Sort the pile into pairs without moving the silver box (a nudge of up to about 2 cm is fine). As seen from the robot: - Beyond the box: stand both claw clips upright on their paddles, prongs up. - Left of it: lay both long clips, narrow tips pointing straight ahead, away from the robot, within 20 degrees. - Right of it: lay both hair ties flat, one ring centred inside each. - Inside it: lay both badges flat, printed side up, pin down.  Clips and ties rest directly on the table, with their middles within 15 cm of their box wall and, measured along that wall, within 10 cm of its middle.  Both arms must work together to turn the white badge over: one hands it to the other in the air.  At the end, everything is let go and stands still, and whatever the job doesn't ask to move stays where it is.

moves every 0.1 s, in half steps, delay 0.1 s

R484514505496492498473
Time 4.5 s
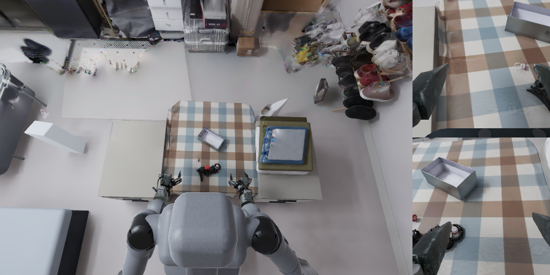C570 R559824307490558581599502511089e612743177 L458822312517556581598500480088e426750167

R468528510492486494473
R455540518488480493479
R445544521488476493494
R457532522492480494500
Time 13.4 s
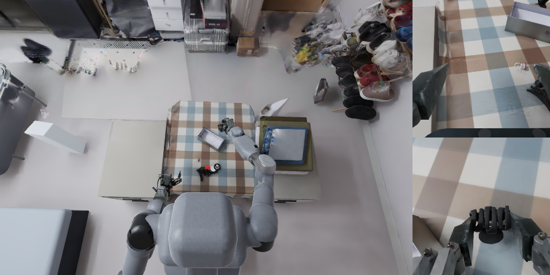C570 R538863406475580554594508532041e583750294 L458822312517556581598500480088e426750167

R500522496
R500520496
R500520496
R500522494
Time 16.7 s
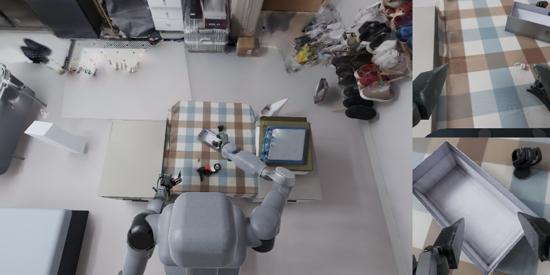C570 R529856372479583552595505530061e605752279 L458822312517556581598500480088e426750167

R475498439
R464498426
R473500445498498500500
R473500445
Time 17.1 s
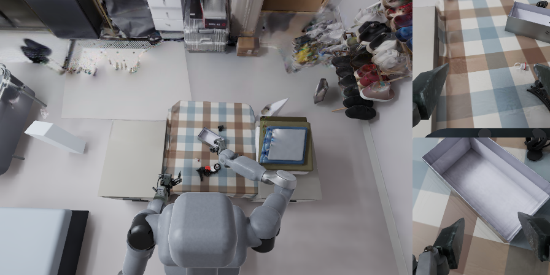C570 R524855361479583551595505530061e607753275 L458822312517556581598500480088e426750167

R473496439498500498500
R464498424
R471500445498498498500
R475502445
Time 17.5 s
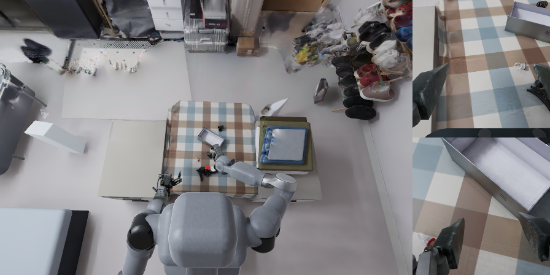C570 R519854350481584551595504530061e608755272 L458822312517556581598500480088e426750167

R471498439498500498500
R462498422
R469498444
R471500445496498500500
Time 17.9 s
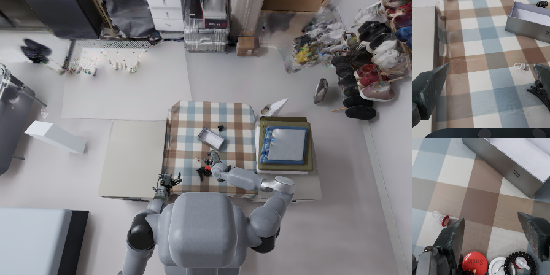C570 R515854339482585550596503529061e607758269 L458822312517556581598500480088e426750167

R471498439
R460498424e486528471
R469500444498498500500e489524475
R471508445
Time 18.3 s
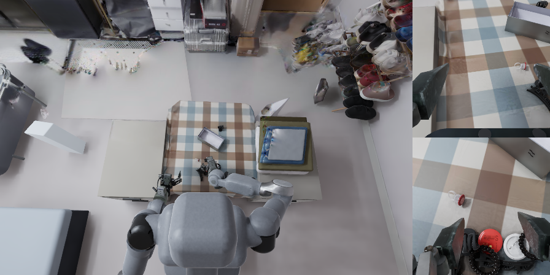C570 R510853328483585549596502530061e606761266 L458822312517556581598500480088e426750167

R471510451498500498500
R469516446
R472514455
R482510467
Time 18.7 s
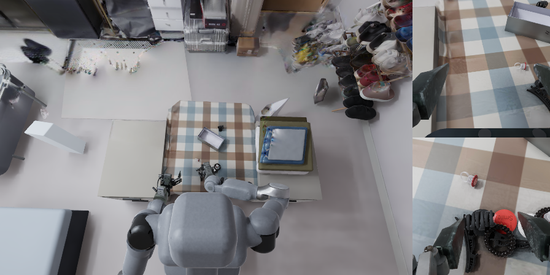C570 R506855320484586548596501529061e603765263 L458822312517556581598500480088e426750167

R487516483498498498500
R492520494
R496520500
R498518502
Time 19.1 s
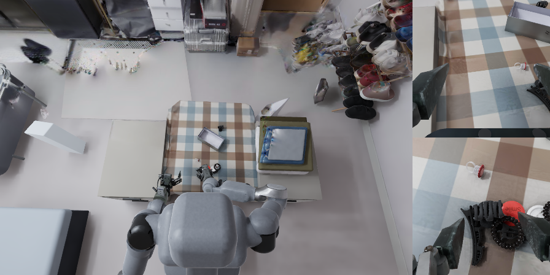C570 R504858317484586548595501530061e601767262 L458822312517556581598500480088e426750167

R496518500
R496518500e489510491
R496518498e489510491
R496514498
